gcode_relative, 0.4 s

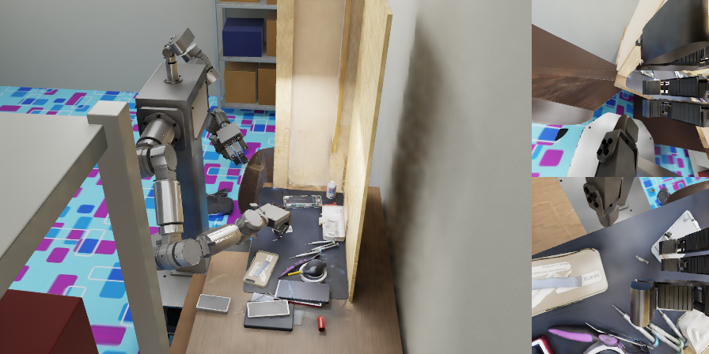R 352 -188 55, -24 6 -97, -84 -51 17, 84, tips -60 -47 147, -84 -141 146, -63 -165 144, -6 -90 64. L 181 204 111, 22 -2 -98, 71 -68 17, 21, tips -57 92 118, -57 116 114, -34 142 123, -11 105 31. Camera 494 -1623 1291, -8 82 -56, 99 10 0

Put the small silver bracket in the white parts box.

T1 G91 G1 X-3.4 Y-4.7 Z-5.9 A-0.1 B0.0 C14.6 S84.2
T1 M100 (middle) 0.6 1.0 -0.1
T2 G91 G1 X0.0 Y0.0 Z0.0 A0.0 B0.0 C0.0 S22.4
